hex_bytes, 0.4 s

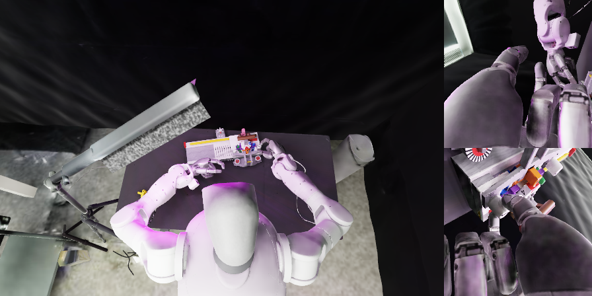R 202 1227 546, -62 72 32, -48 -2 -88, 19, tips -42 -82 196, -42 -109 197, -26 -79 97, -5 -80 91, 14 -85 82. L -9 1124 381, 89 -26 -38, 45 58 68, 23, tips -41 85 192, -41 118 192, -22 83 95, -3 85 90, 15 90 78. Camera 1301, -1 91 40, 100 1 0

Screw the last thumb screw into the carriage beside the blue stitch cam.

8057EF80862380D60EFFF800800800800800800800800800800800800800800800800800800800800800BE4800800800800800800800800800800800800800800800
